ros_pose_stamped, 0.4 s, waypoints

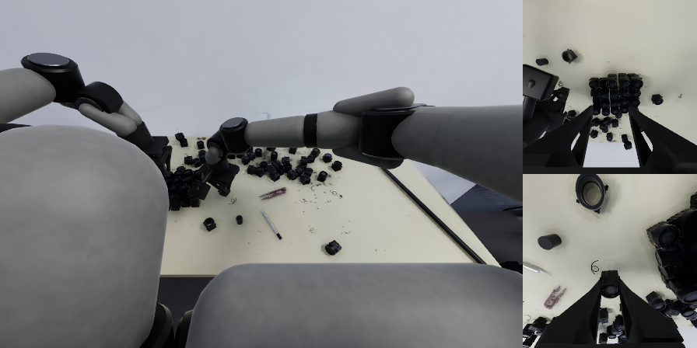R 441 182 52, 0 0 -100, 43 90 0, 26. L 397 332 170, 0 0 -100, 0 100 0, 54. Base. Camera 64 62 510, 69 0 -72, 0 -100 0
right_pose: {position: {x: 0.4415, y: 0.1823, z: 0.0519}, orientation: {x: 0.222, y: 0.975, z: -0.002, w: 0.003}}
right_gripper: {position: 0.0260}
left_pose: {position: {x: 0.3971, y: 0.3323, z: 0.1699}, orientation: {x: 0.001, y: -1.000, z: 0.002, w: 0.002}}
left_gripper: {position: 0.0540}
base: {forward: 0.0000, left: 0.0000, turn_left: 0.000}

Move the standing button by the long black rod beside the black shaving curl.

right_pose: {position: {x: 0.4427, y: 0.1869, z: 0.0438}, orientation: {x: 0.194, y: 0.981, z: -0.001, w: 0.002}}
right_gripper: {position: 0.0224}
left_pose: {position: {x: 0.3972, y: 0.3323, z: 0.1699}, orientation: {x: 0.002, y: -1.000, z: 0.001, w: 0.001}}
left_gripper: {position: 0.0547}
base: {forward: -0.0002, left: -0.0001, turn_left: 0.000}
